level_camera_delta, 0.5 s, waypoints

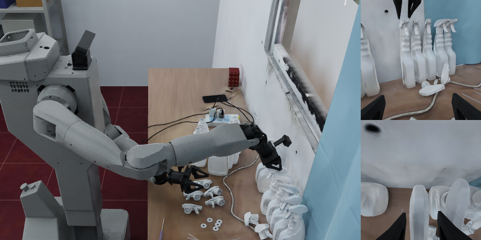R 394 1132 1327, 60 80 5, 10 -1 -100, 36. L 101 1266 1381, 93 -15 -35, -34 5 -94, 75. Base. Camera 1404, 0 56 83, 100 0 0

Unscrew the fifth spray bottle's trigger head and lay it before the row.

R512536501501501502497 L502499502500500500501 B500500500
